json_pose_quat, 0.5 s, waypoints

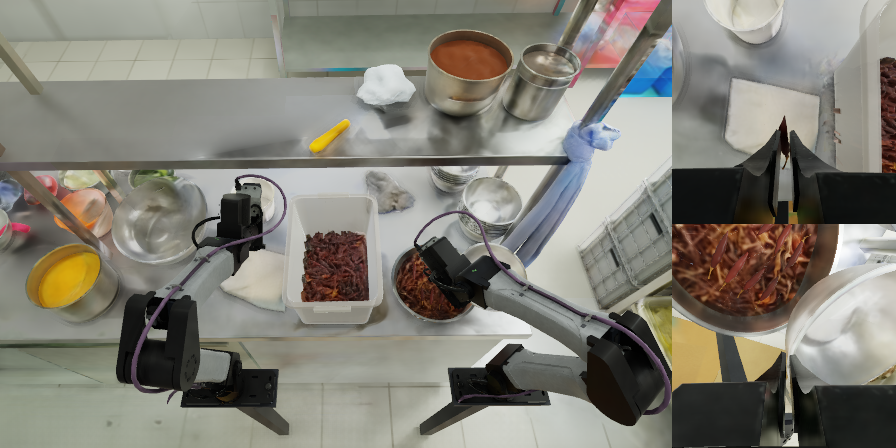R 198 -238 199, 46 -17 -87, 47 -78 41, 3. L 350 266 221, 73 -3 -68, -5 -100 -2, 8. Camera -171 48 1087, 54 1 -84, 0 -100 -2
{"right": {"position": [0.198, -0.238, 0.199], "rotation": [0.158, 0.922, 0.291, 0.201], "gripper": 0.003}, "left": {"position": [0.350, 0.266, 0.221], "rotation": [0.002, 0.916, -0.028, 0.401], "gripper": 0.008}}

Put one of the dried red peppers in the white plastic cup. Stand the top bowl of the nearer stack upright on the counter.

{"right": {"position": [0.139, -0.317, 0.164], "rotation": [0.132, 0.935, 0.303, 0.124], "gripper": 0.000}, "left": {"position": [0.418, 0.290, 0.177], "rotation": [0.020, 0.912, -0.034, 0.409], "gripper": 0.007}}
